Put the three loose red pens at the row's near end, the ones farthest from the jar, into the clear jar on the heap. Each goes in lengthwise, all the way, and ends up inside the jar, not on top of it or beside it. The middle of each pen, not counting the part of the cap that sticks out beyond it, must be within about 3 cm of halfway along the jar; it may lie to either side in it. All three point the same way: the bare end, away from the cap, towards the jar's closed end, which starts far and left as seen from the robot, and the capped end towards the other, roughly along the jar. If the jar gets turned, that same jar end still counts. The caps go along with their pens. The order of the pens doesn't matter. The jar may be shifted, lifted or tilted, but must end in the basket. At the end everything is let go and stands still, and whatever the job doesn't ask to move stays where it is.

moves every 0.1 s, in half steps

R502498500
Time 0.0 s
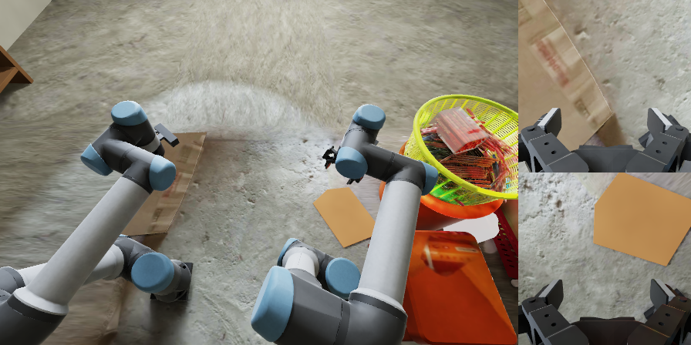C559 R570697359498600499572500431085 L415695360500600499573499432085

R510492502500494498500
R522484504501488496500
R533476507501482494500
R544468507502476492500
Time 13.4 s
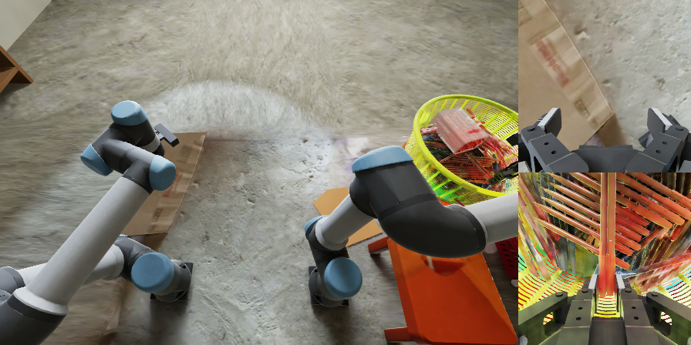C559 R687677343498600504595501531016 L415695360500600499573499432085

R491502525506512499490
R490502531
R490502531504500501490
R489504533504500501490
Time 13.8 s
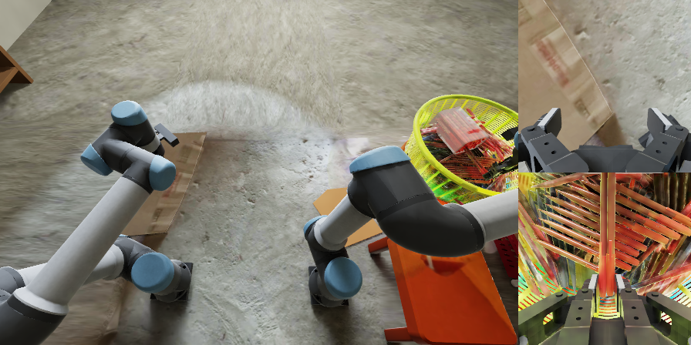C559 R686677348498600507596500529016 L415695360500600499573499432085

R489504533506500501490
R493504523
R493506523504498503490
R493508527504500503490
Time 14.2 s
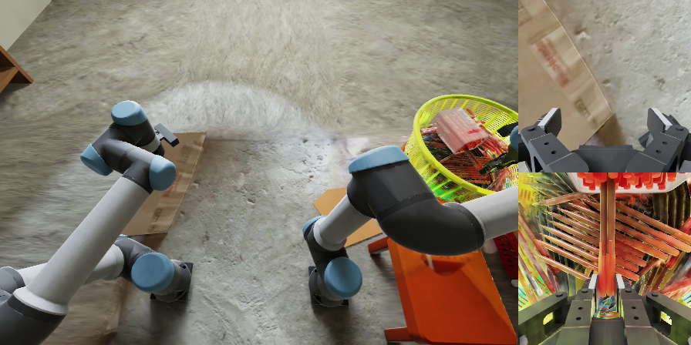C559 R684678353497600509596500529016 L415695360500600499573499432085

R489508533506500501490
R489506533
R489506533506500501490
R489504535
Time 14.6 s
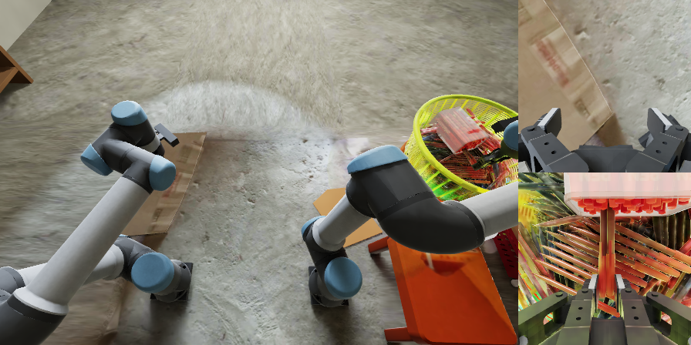C559 R682679359496599513596500529016 L415695360500600499573499432085

R493502523
R493504523504498501490
R493504525
R491506535506500501490
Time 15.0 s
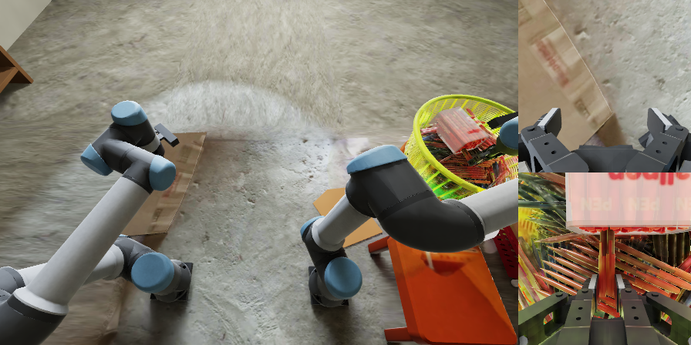C559 R681679363496599515596500529016 L415695360500600499573499432085

R489506533
R491506533505500503490
R489506533
R493506525504500503490
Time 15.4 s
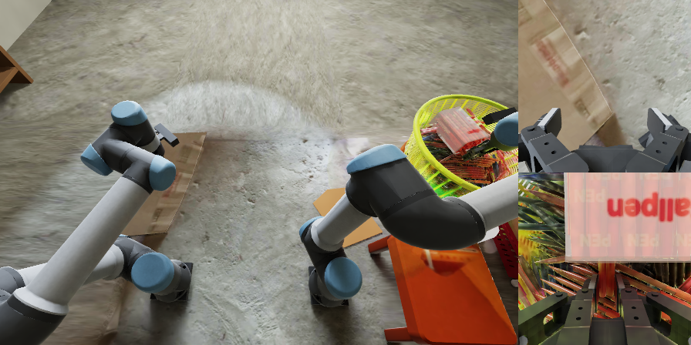C559 R679680369494598517596501529016 L415695360500600499573499432085

R494504519
R497504516
R498504512502500500514
R499502506502500498506
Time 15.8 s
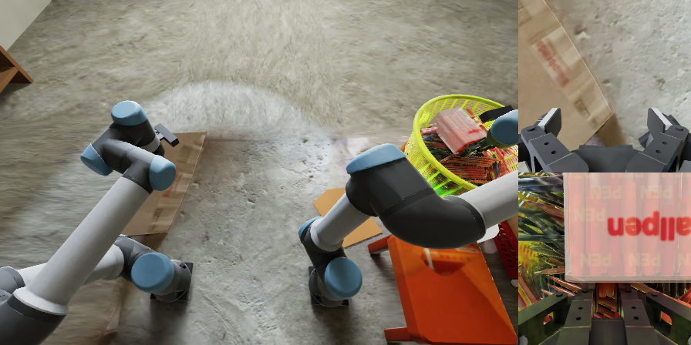C559 R679681371494598518596501529020 L415695360500600499573499432085

R500500502500500498506
hold
hold
hold
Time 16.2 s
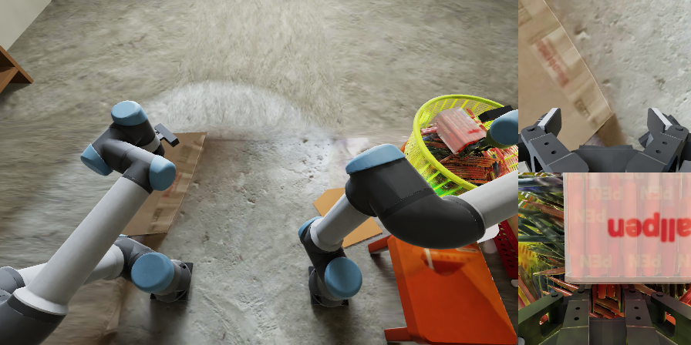C559 R679681371495598518596500529021 L415695360500600499573499432085

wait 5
R504496489
R507492477
R510488469
R508486469
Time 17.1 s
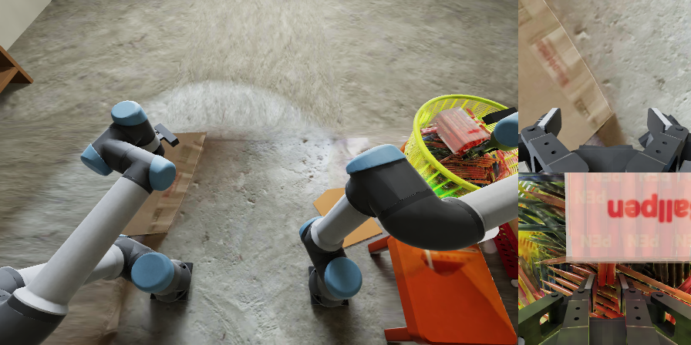C559 R680680368495598518596500529021 L415695360500600499573499432085

R510488471
R507496473500500500483
R509506477500500500483
R502510488500500500485
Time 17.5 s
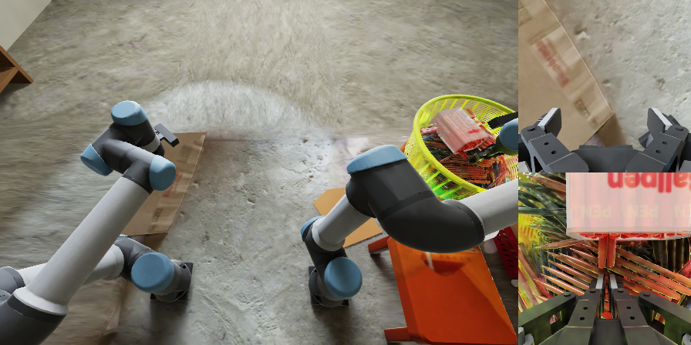C559 R681680364495598518596500529005 L415695360500600499573499432085

R500512500
R495508515
R493504525
R492502531
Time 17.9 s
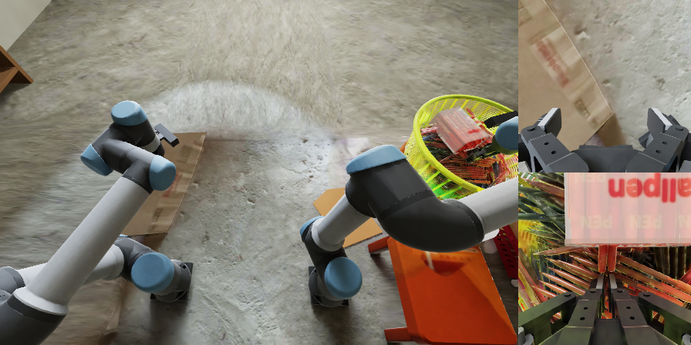C559 R680681366495598518596500529005 L415695360500600499573499432085

R493502525
R496502520
R497502516
R501498504
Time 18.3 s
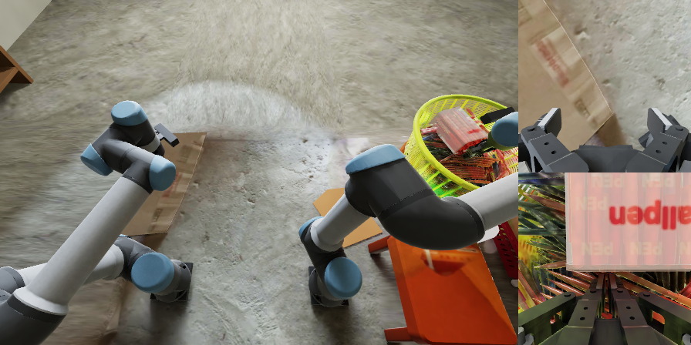C559 R679681370495598518596500529005 L415695360500600499573499432085

R504494493
R507488483498500500514
R508482479498500500510
R509476475496500499508
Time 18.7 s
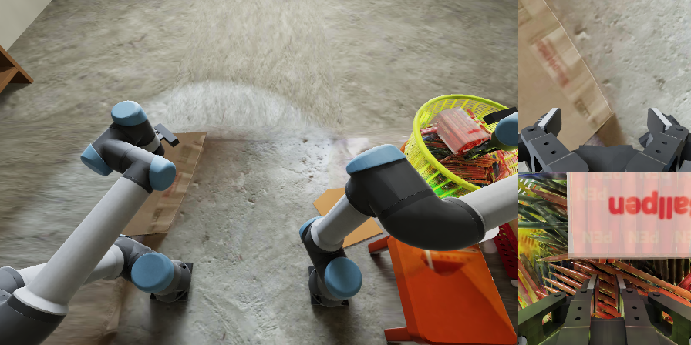C559 R680679367495598517596500529016 L415695360500600499573499432085

R509474473496500499500
R509474473494500499500
R509476473495500497500
R508482481
